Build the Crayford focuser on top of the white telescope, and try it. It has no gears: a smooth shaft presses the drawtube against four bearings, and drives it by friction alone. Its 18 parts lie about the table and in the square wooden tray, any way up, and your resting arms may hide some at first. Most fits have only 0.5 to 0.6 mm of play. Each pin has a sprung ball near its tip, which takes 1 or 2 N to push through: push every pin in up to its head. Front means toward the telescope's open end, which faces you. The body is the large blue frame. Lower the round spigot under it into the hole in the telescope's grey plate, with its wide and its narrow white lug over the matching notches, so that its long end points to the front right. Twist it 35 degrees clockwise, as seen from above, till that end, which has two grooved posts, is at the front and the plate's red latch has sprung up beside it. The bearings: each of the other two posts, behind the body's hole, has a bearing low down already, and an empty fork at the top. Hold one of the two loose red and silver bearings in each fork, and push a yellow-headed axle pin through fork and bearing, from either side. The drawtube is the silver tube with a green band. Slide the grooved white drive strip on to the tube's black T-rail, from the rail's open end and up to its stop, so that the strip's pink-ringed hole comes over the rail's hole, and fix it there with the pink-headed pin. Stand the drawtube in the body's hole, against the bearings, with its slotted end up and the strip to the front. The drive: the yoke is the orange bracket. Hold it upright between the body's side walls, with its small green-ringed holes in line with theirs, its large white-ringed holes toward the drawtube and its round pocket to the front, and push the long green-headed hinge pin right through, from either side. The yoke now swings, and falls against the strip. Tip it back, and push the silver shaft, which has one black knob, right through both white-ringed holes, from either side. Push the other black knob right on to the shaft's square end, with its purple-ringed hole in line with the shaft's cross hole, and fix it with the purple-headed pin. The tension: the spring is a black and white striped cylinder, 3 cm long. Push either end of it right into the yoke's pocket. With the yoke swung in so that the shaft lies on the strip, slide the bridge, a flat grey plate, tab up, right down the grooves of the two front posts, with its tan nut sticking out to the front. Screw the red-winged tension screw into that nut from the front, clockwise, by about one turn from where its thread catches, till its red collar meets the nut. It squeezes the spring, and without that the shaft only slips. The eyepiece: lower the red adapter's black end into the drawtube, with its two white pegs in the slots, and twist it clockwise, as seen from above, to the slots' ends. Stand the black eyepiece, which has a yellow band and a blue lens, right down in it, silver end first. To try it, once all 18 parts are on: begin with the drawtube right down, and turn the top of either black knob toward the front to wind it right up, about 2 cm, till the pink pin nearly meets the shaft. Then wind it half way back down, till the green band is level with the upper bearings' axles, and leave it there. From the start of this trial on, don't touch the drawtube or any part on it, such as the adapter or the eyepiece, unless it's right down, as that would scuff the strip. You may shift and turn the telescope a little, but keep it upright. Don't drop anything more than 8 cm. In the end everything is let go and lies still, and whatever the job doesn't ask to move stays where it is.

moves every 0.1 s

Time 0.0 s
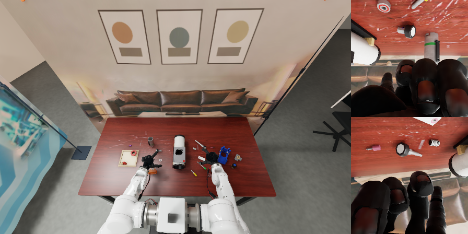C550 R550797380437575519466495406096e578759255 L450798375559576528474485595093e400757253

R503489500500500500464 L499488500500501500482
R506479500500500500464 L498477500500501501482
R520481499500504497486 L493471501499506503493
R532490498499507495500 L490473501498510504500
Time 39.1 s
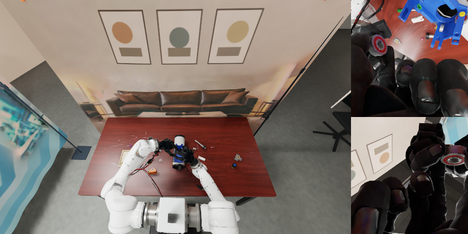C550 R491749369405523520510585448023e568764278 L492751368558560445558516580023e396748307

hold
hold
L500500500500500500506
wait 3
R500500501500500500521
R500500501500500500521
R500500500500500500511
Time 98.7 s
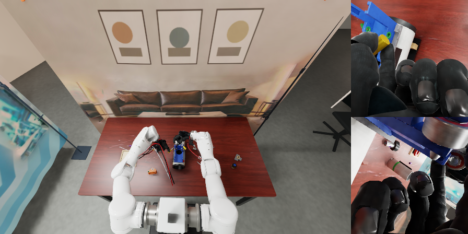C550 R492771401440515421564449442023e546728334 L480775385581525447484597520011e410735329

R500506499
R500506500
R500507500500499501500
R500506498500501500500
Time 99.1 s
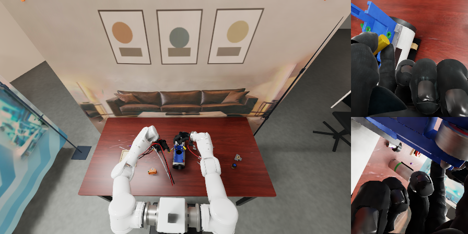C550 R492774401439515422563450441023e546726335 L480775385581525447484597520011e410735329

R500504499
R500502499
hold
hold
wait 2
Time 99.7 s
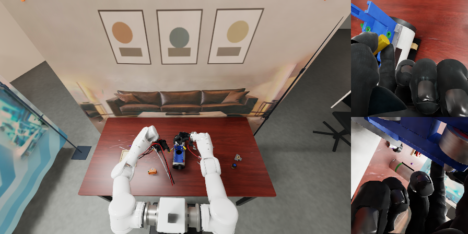C550 R492774400439515422563450441023e545726335 L480775385581525447484597520011e410735329

hold
hold
hold
hold
R500501500
R500501501
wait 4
L501501502
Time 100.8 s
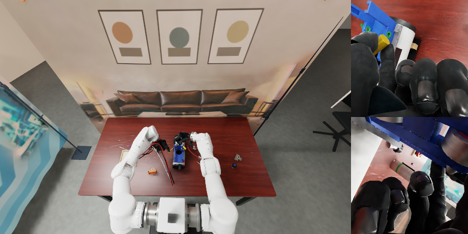C550 R492775400439515422563449441023e545726335 L480775385581525447484597520011e410735329

L503502504
L504502505
L504502505501500499500e498492504
L502501503e496493503
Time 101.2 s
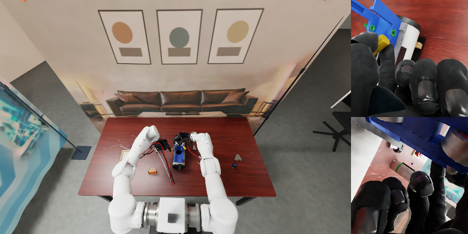C550 R492775401439515422563449441023e545726335 L482775387581523447486597521011e411734331

L495502502
L496501502
L498500501
hold
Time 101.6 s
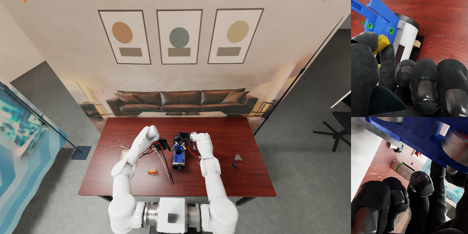C550 R492775401439515422563449441023e545726335 L482775387581524447485597521011e411733331

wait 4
L501500501500499501500
L501501503
L502500503
L504500504
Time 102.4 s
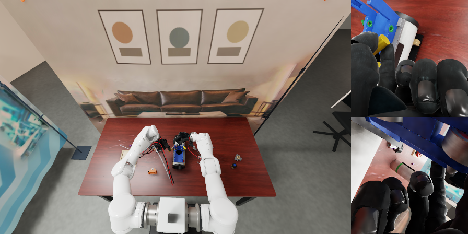C550 R492775401439515422563449441023e545726335 L481775388582525448484596521011e411732331

L505500504e500491506
L504500504e499489506
L499501503
L499501502
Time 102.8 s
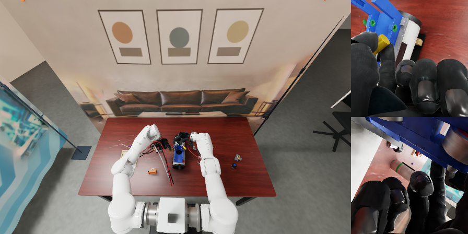C550 R492775401439515422563449441023e545726335 L483775389582525448484597521011e411730333

hold
hold
L502500503
L504500506
L506500507500501501500
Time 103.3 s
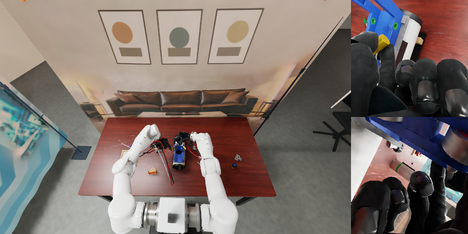C550 R492774401439515422563449441023e545726335 L483776390582525448484596521010e412729334

L507500507
L508499507
L508499506500501500507e507490508
L508499506e507489508
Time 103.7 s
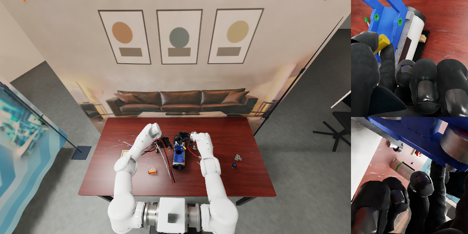C550 R492774401439515422563450441023e546726335 L486776392581525447484597520010e416727336

L506499507
L506499506
L507499506
L508499507
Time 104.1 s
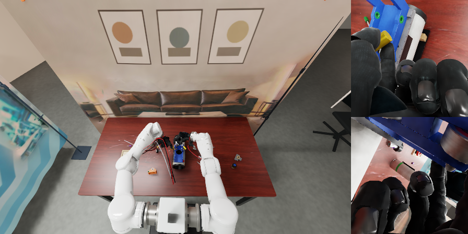C550 R492774401439515422563450441023e546726335 L487776394581525446483597519006e418725337

L508498506
L506498505
L503498502e501494503
L502498501e500494502
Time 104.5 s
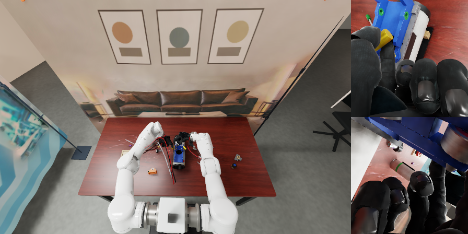C550 R492774401439515422563450441023e545726335 L488776395581525447483596520005e420724338

hold
hold
hold
hold
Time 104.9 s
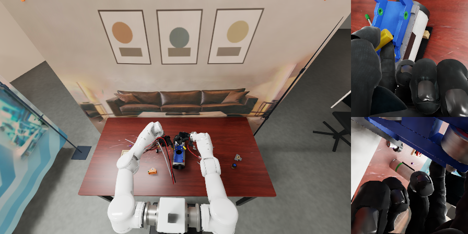C550 R492774401439515422563450441023e545726335 L488776395581526447483596521005e420724338

hold
hold
hold
hold
L499499498
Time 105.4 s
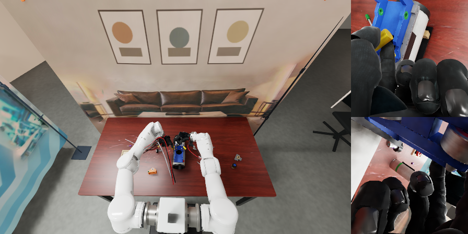C550 R492774401439515422563450441023e545726335 L488776395581526447483596521005e419723338

L497500496
L497500496
L498500497
L499500498
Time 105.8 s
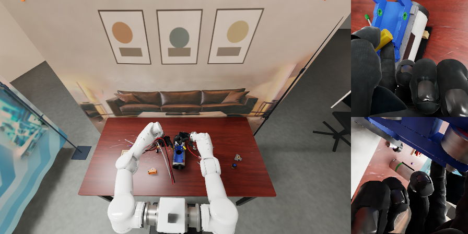C550 R492774401439515422563450441023e545726335 L488776395581526447483596521005e418724338

hold
hold
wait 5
L501501501498502503500
L501501501495503505500
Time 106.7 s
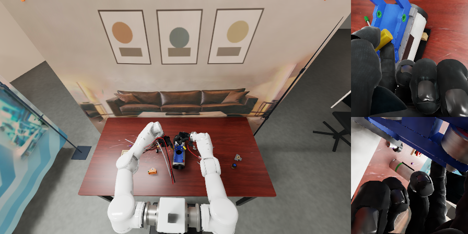C550 R492774401439515422563450441023e545726335 L487776394580526445482597518005e421722339

L502501503494505507500
L503501504493505507500
L505501505493505508500
L505501504496503509500
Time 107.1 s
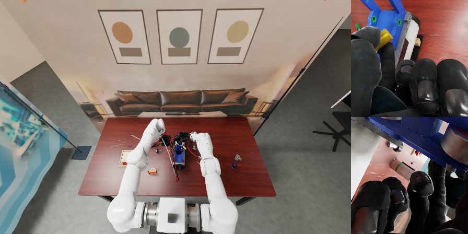C550 R492774401439515422563450441023e545726335 L487776394573526437475596510005e437715343

L505500503499501506500
L504499502e523491499
L503500502e510496499
L502500502
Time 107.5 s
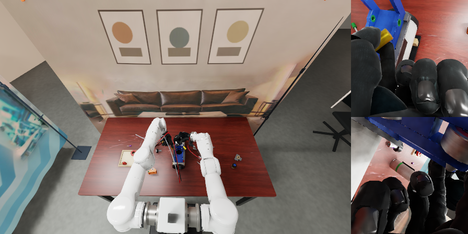C550 R492774401439515422563450441022e546726335 L488776395572528436471595509005e447712343

L502500501
L502500502
L502500501
hold
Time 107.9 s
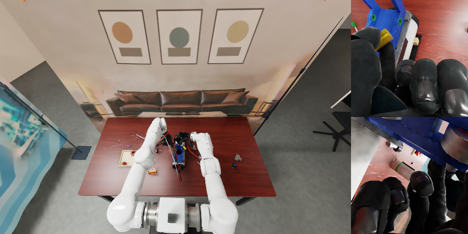C550 R492774401439515422563450441022e546726335 L488776395572528436471595510005e447712342

hold
hold
hold
L500500500500500500521
L500500500500500500521
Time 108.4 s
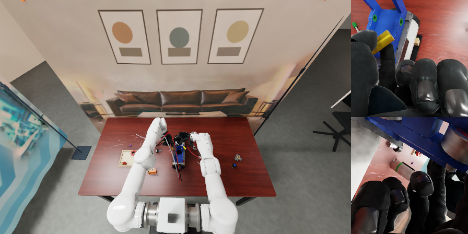C550 R492774401439515422563450441022e546726335 L489776395572528436471595510015e448711342

L499501500500500501511
L499502501
L499502501
L499502501
L499502501
L499502501
L499502501
L499502501
L499502501
L500502501
L499502501
L499502501
L499502500
L499502500
L499502501
L500502501
L500503501
L499502501
L500502501501499499500
L500502500502498499500
L499501499504496497500e440520499
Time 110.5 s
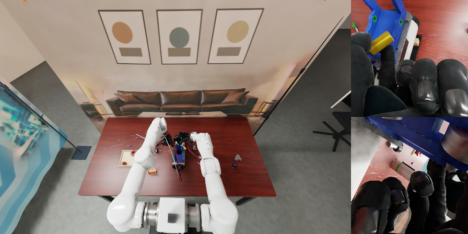C550 R492774401439515422563449441022e546726335 L489776395572528437472595510020e445712342

L499500498506494495500e420526495
L497500495508493492500e419527490
R497500498 L495500494508494492500e438521487
R497500498 L495499494506495494500
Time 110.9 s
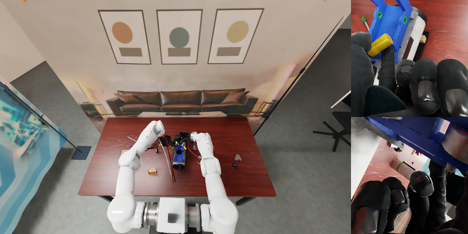C550 R492774401438515423562449441022e546726335 L489775394579527446479596517021e423720340

R498500499 L496500496502497497500
L497501498
L496503500
L496503500
L496503500
L496503500
